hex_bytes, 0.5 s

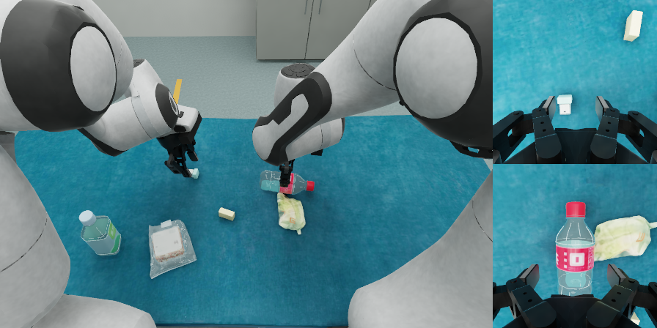R 98 688 535, 0 100 1, -14 1 -99, 85. L -172 695 566, 25 97 -4, -21 1 -98, 52. Camera 772, -1 77 63, 100 1 0

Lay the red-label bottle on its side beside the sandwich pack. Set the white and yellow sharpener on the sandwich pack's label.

80880497E80080080000378A77997A7FB8087B963F
